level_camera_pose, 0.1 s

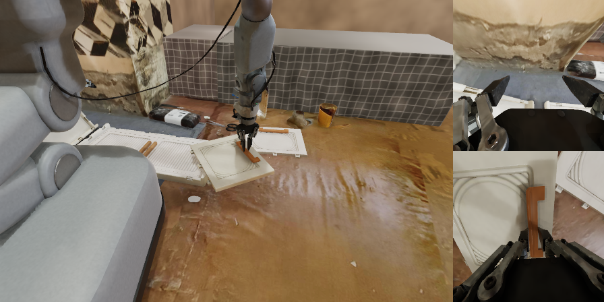R 80 560 801, 0 100 0, 91 0 41, 20. L -696 427 1154, 12 57 81, 99 2 -16, 101. Camera 666, 0 58 81, 100 0 0
R520640450500600500591500541020 L326607539512557581599502484101

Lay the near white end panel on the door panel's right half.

R511640456500600501595500530000
